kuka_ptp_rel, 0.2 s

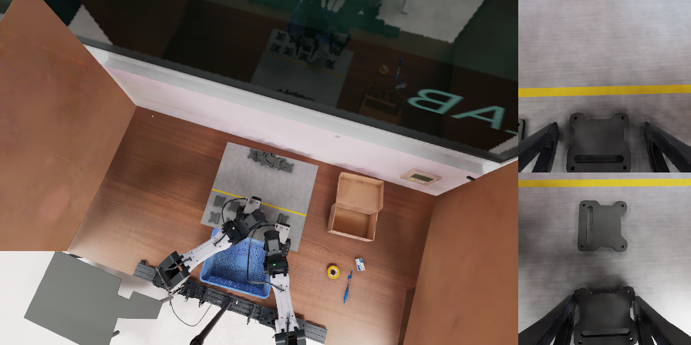R joints 26 84 58 -35 13 22, 335 -123 145, 53 1 -85, 3 -100 0, 49. L joints -38 107 80 -31 -22 -32, 411 19 141, 61 -1 -79, 1 -100 2, 70. Camera 228 -86 1475, 25 10 -96, 31 -95 -1

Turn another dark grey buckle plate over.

R: PTP_REL {A1 0.03, A2 0.02, A3 0.05, A4 -0.04, A5 -0.01, A6 0.05}
R: GRIP(5.0)
L: PTP_REL {A1 -0.05, A2 0.11, A3 0.19, A4 -0.10, A5 0.00, A6 -0.06}
L: GRIP(69.9)
